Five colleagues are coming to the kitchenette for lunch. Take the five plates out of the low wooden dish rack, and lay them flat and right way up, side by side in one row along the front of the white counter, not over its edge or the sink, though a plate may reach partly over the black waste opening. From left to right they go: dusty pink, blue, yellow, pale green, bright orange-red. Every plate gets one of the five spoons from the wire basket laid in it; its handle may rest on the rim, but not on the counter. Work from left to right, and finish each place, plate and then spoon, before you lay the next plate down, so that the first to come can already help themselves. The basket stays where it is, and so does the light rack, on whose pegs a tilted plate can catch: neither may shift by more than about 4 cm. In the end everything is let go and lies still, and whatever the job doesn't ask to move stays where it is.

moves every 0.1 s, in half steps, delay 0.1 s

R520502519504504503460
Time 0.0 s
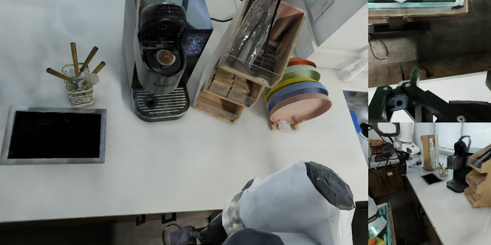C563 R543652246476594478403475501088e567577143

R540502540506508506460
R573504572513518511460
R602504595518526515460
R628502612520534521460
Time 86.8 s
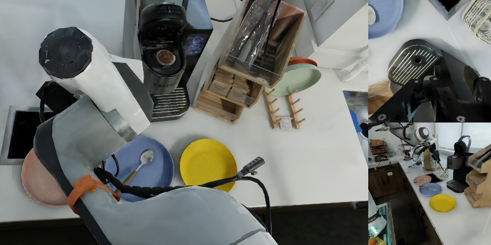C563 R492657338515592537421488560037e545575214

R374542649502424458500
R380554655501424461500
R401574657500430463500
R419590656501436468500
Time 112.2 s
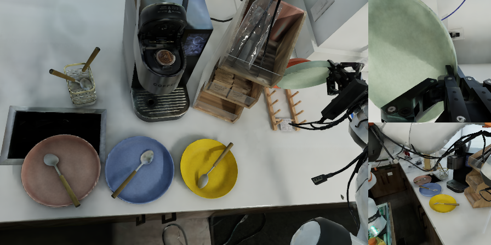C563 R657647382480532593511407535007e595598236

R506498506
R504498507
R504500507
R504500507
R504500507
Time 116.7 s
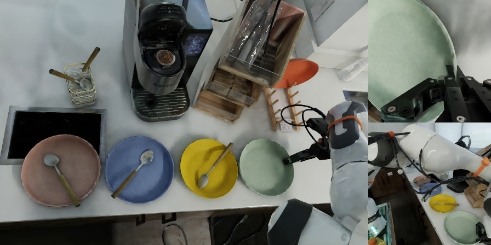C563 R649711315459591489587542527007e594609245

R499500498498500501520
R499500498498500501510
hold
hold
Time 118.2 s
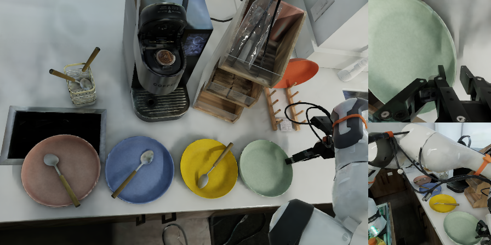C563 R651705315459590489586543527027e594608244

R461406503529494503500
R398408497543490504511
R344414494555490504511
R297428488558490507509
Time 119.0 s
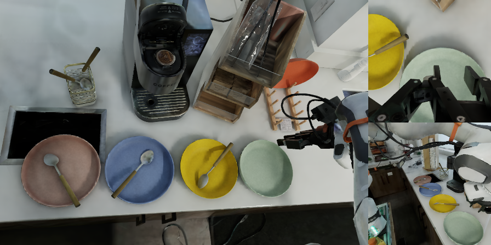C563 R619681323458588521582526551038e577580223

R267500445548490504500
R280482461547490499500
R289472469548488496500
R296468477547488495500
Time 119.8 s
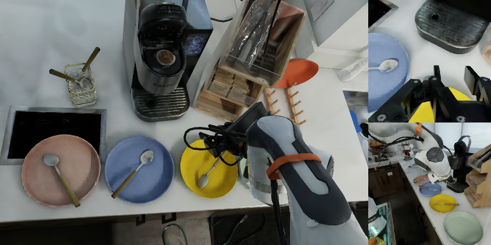C563 R554676325450571549571501571038e563568198

R330486497537484489500
R335490506534482488500
R336492512534482488500
R340496528534482488500
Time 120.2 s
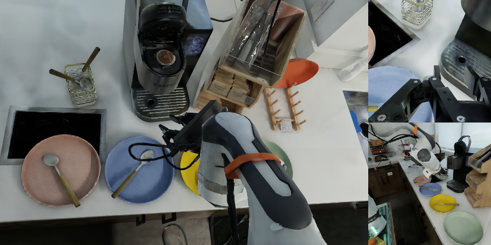C563 R524672327444561556562486577038e558568198

R340504542532482487500
R342514552529482486500
R342520561528480485500
R342528570526480486500
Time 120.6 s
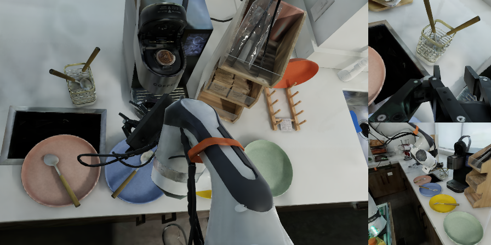C563 R500668332438553558553473580038e553570204

R344532577526480486500
R353542585523484488500
R361552588521484488500
R389558581517490489500
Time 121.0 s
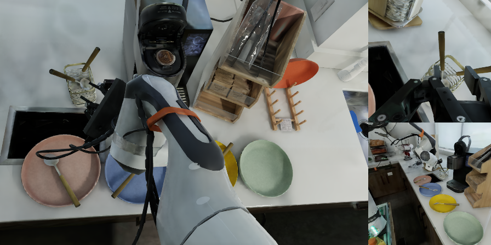C563 R472669344430545556540459582038e545577219

R414562572513494491500
R451550547507498492500
R479536528504502491500
R497524511501504493500
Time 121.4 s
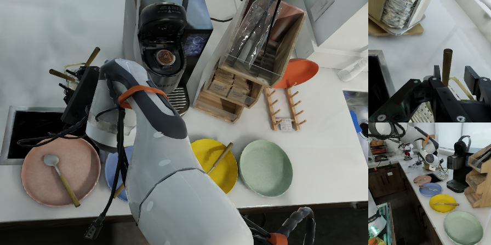C563 R460674353428543555535454582038e538584229

R504516500501504493500
R508514493501506493500
R510518490498506492500
R508518489498504492500
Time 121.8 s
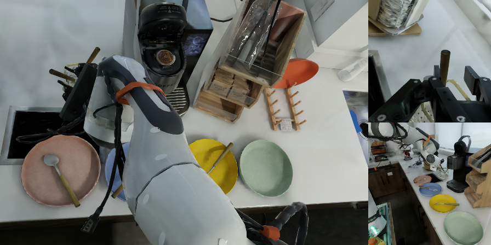C563 R460674354429542556535453581038e538586230

R505514488497502495500
R504510491
R505506493
R506502494
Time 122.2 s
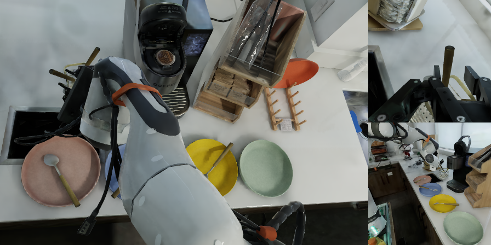C563 R460676353431545556535453581038e537586230

R504500495
R503498496
R504496498
R502496499
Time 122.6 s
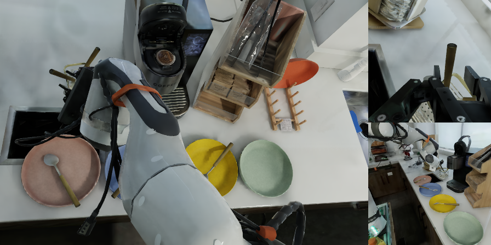C563 R461677353431545556535453581038e537586230

R502494499
R502494499
R501494497
R501494497
R501496497
R501496497
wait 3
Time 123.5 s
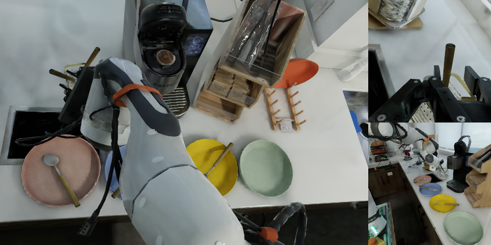C563 R461676353431545556535453581038e537585230

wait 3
R487506509501500502500
R476512518504498503500
R463518527505498504500
R453524535505496504500
R449530544504496503500
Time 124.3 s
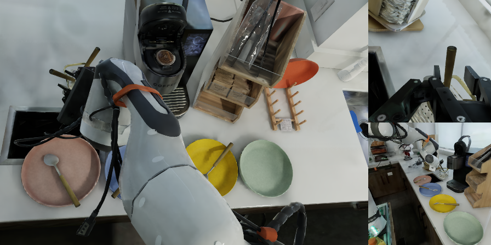C563 R459676353430544556535453581038e536586231

R449532548504498503500
R460526543
R471522534
R480516529
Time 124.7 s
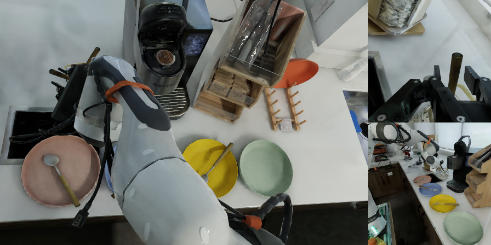C563 R454679356428543555535453581038e534590234

R484512525
R487510523
R488510520
R489510517502500499462
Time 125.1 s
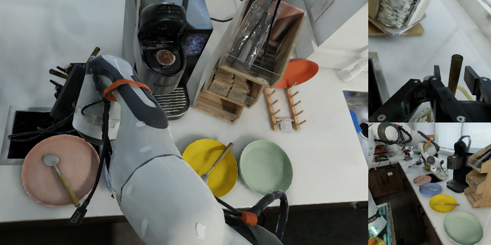C563 R453679357428542556535453581038e534591235

R492510514502500499462
R496506509502500499465
R500502504502500499474
R503498501500500500484
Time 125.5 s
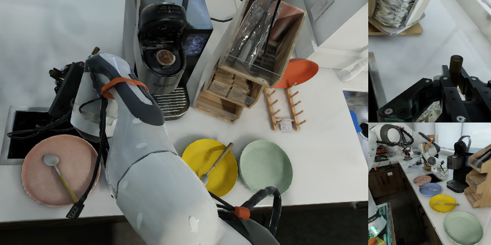C563 R452681359428542556535452581015e533593236

R504500498500500500486
R503500496500500500486
R503500496500500500486
R503500496
R503500496
R503500496
R503500496
R503500496
R503500496
R503500496
R503500496
R503500496
R503500496
R503500496
R503500496
R503500496
R503500496
R503500496
R503500496
hold
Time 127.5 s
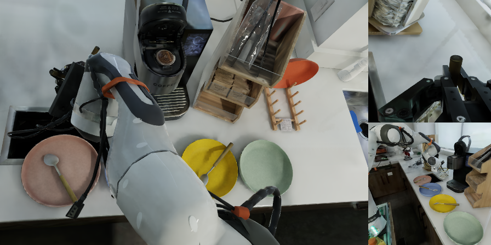C563 R452681359428541556535452580014e533593237

hold
hold
hold
hold
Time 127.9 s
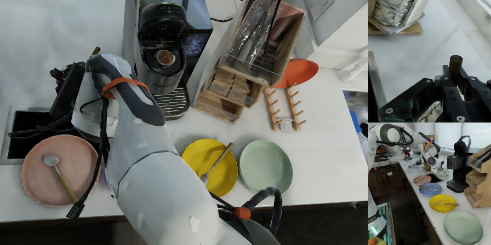C563 R453681359428542556535452580014e533592236

R498482492
R499466485
R499448478
R497434474
R497424470
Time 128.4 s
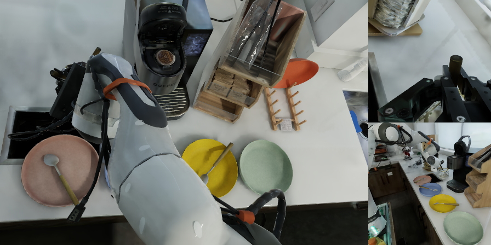C563 R453678358428541556535451580014e534591234

R497418465
R498414460
R501410456
R501402452495502496490
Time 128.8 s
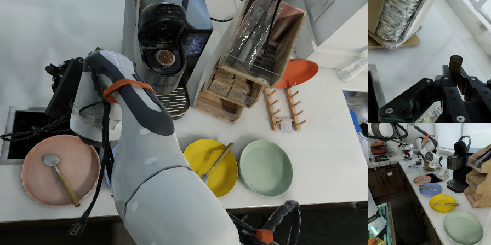C563 R453667354427540556535451580014e536585229

R502396449495502496490
R504388450497502495490
R507380451497502495490
R550410438495496487490
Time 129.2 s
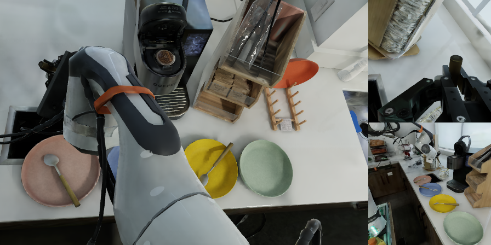C563 R453650346427541555534451580014e541577218

R593442424495492478490
R636486416495490473490
R662514413494488472490
R673534412492484473490
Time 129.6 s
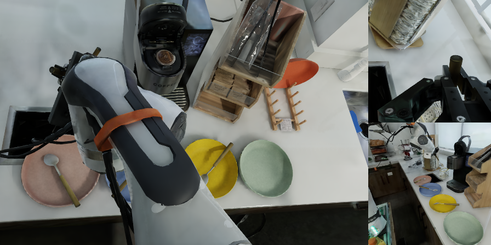C563 R466646338430549552525449582014e547572208

R672540415492482473490
R670540418494482472490
R665538423494482472490
R662536429495482471490
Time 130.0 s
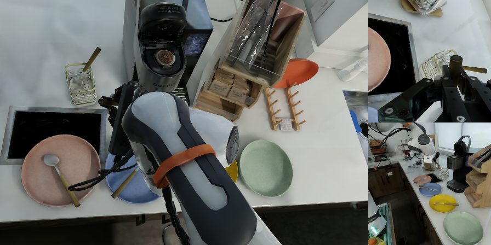C563 R493655326434561544510450586014e556568196

R663534436495482471490
R665532444496482468490
R668530449498480467490
R669528455499478464490
